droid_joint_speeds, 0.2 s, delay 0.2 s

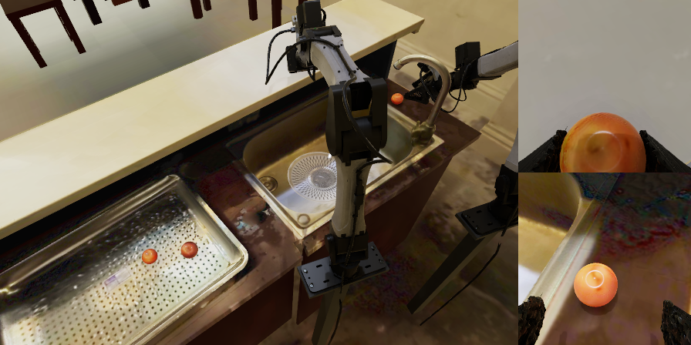R joints -18 117 70 -4 -42 -39, 487 -271 64, 65 49 -58, 59 -81 -2, 76. L joints -9 106 102 -38 2 0, 512 140 261, 72 -15 -68, -19 -98 1, 45. Camera -278 487 814, 62 -15 -77, -31 -95 -6

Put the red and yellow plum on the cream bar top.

[0.00, 0.00, 0.00, 0.00, 0.00, 0.00, 0.19, 0.00, -0.01, -0.02, 0.03, 0.00, 0.00, 0.54]
